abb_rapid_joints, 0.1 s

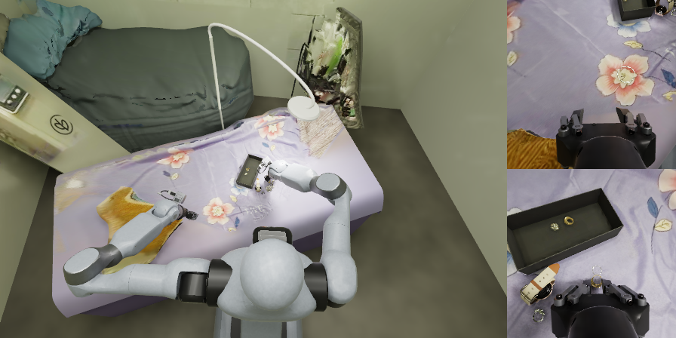R joints 22 81 -97 56 101 -33 4, 669 -34 30, 40 11 -91, 68 -70 21, 19. L joints 58 -2 2 -114 -79 42 -5, 390 363 117, 34 -16 -93, -42 -91 0, 61. Camera -123 40 1439, 51 1 -86, 3 -100 1
T_ROB_R: MoveAbsJ [21.8,81.3,-97.0,55.6,100.7,-33.4,4.2], vmax, fine, tool0;
T_ROB_R: g_MoveTo 19.3;
T_ROB_L: MoveAbsJ [58.2,-1.8,1.6,-113.5,-79.1,42.1,-5.4], vmax, fine, tool0;
T_ROB_L: g_MoveTo 60.8;

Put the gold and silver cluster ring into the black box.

T_ROB_R: MoveAbsJ [24.3,79.5,-96.3,60.0,101.9,-34.5,6.6], vmax, fine, tool0;
T_ROB_R: g_MoveTo 16.8;
T_ROB_L: g_MoveTo 62.2;
